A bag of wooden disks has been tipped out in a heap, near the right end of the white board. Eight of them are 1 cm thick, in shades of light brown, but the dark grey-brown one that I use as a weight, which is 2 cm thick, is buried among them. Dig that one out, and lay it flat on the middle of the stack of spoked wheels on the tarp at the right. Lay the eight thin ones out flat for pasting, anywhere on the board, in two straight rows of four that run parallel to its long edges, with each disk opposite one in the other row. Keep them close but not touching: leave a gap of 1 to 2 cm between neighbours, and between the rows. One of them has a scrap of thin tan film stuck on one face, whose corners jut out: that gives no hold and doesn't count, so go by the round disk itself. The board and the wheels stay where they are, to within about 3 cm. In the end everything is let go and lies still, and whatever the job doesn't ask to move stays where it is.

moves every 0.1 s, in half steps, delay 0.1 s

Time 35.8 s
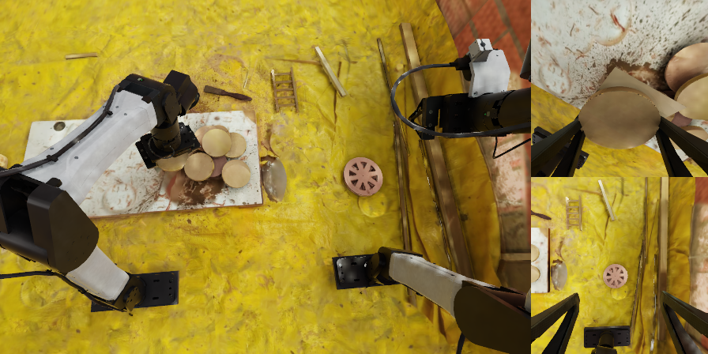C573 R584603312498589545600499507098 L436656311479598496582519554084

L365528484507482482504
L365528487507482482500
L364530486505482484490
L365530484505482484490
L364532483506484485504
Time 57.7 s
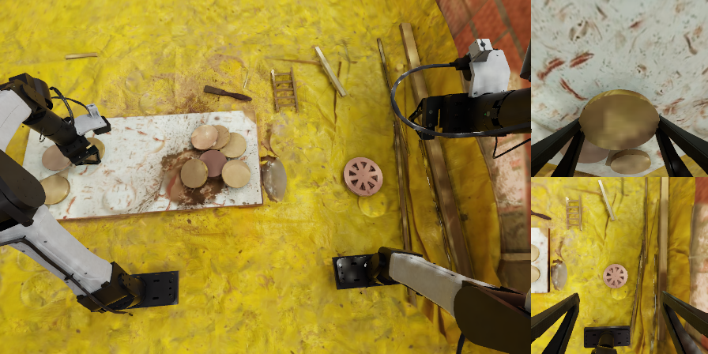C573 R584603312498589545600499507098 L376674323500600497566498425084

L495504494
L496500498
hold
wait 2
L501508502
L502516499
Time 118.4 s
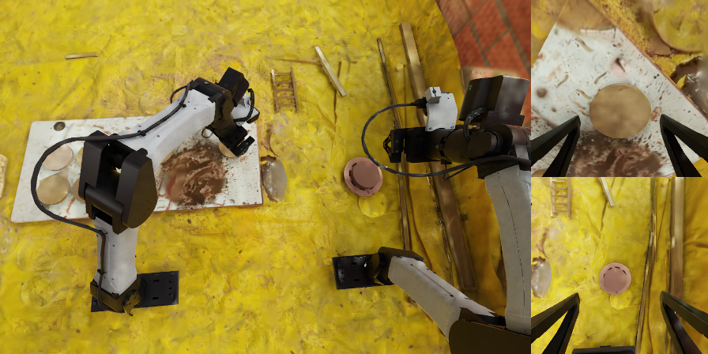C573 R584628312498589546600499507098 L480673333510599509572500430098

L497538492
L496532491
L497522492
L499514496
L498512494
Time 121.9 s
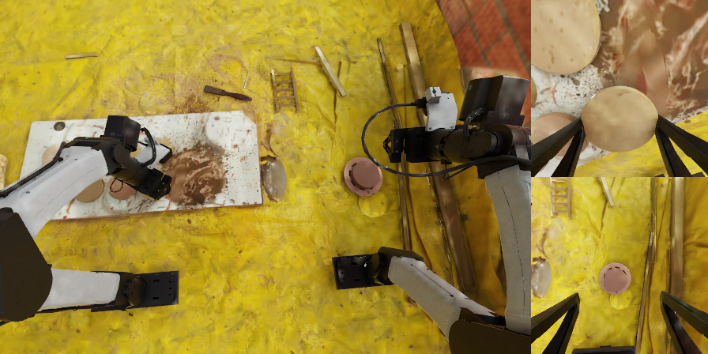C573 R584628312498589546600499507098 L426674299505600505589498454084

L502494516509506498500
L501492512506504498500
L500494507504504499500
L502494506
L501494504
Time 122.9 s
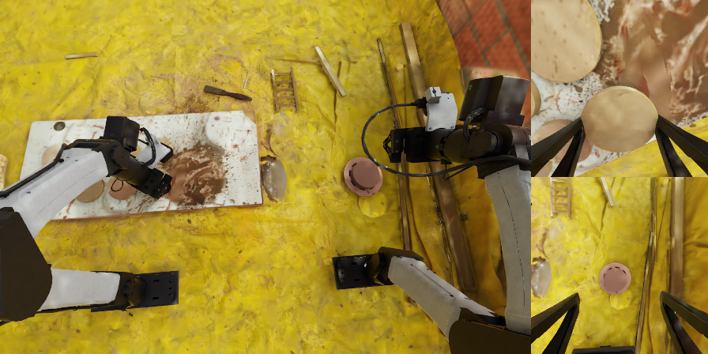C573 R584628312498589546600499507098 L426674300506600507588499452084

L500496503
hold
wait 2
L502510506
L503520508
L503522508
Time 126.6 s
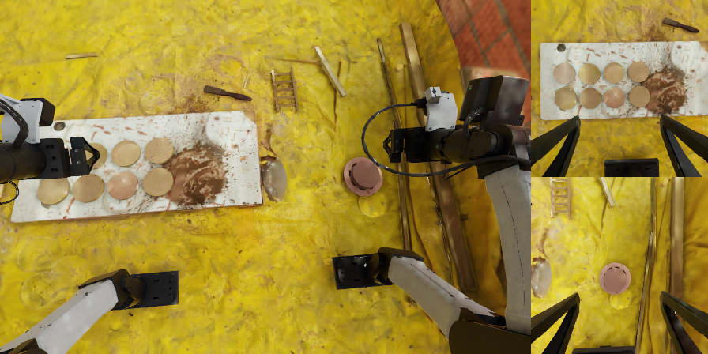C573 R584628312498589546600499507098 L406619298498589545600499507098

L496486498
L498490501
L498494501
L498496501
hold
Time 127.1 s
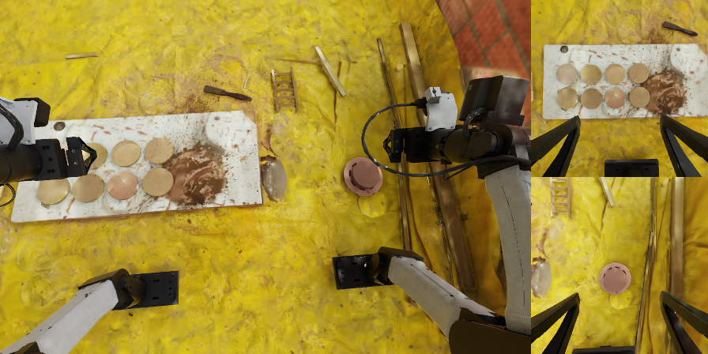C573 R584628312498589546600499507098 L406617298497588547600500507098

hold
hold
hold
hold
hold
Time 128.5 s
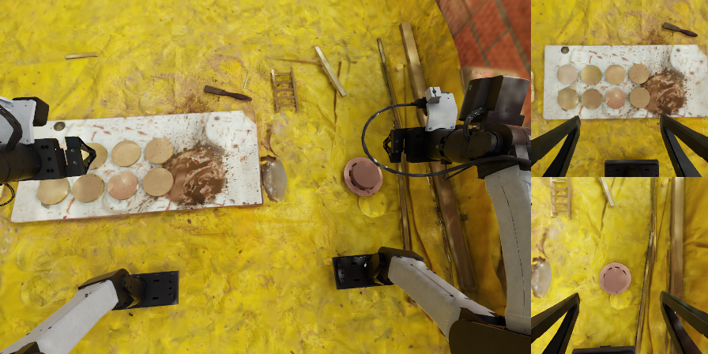C573 R584628312498589546600499507098 L406617298497588547600500507098

done
